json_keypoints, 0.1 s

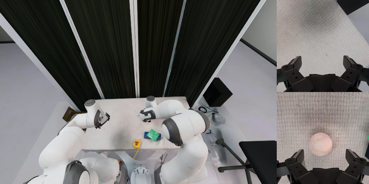R 471 -79 83, 0 0 -100, -100 -5 0, 85. L 337 327 210, 0 -2 -100, -78 63 -1, 85. Camera -61 -12 1119, 65 4 -76, 3 -100 -2
{"right": {"points": [471.8, -79.2, 203.0, 523.7, -76.5, 82.8, 419.0, -82.0, 83.2]}, "left": {"points": [336.9, 328.9, 330.1, 296.2, 359.6, 209.5, 377.7, 293.6, 210.8]}}

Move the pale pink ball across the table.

{"right": {"points": [473.8, -78.9, 199.9, 525.8, -76.5, 79.7, 421.0, -81.8, 80.1]}, "left": {"points": [328.4, 331.8, 334.1, 288.2, 365.4, 214.1, 369.2, 298.5, 214.2]}}
